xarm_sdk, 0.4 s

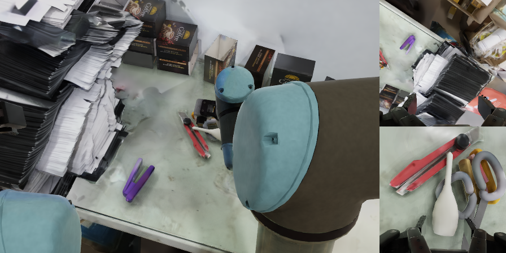R 543 -204 34, 28 -15 -95, 83 -46 32, 57. L 373 262 441, 51 -3 -86, 1 100 -3, 88. Camera -22 74 893, 58 -17 -80, -28 -96 0
right.set_servo_cartesian([542.7, -204.1, 33.6, 161.4, -0.2, 60.9])
right.set_gripper_position(557)
left.set_servo_cartesian([373.4, 262.4, 440.6, -177.9, 30.8, -179.3])
left.set_gripper_position(850)

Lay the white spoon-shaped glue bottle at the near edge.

right.set_servo_cartesian([543.1, -205.6, 30.7, 161.4, -0.2, 60.9])
right.set_gripper_position(166)
